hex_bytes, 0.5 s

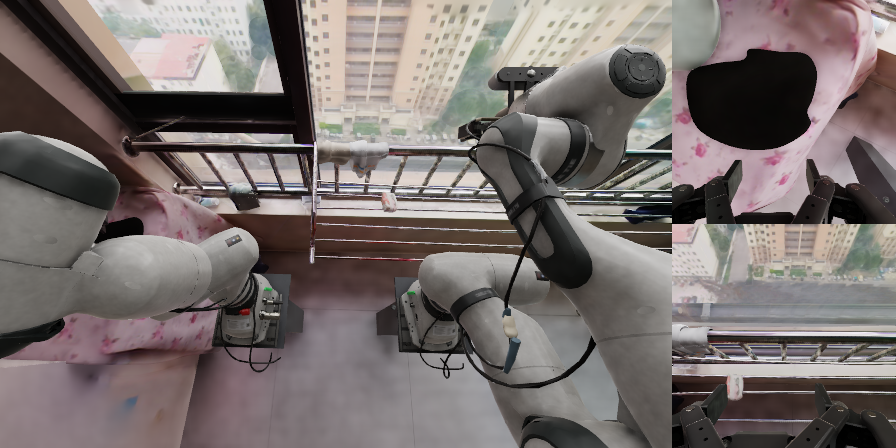R 363 513 461, 1 87 49, 100 0 -2, 89. L -730 694 274, -22 97 -9, 89 24 38, 69. Camera 1768, -1 92 40, 100 1 0

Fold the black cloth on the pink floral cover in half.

80080080080080080000088D8D2A049777DD83D3B6
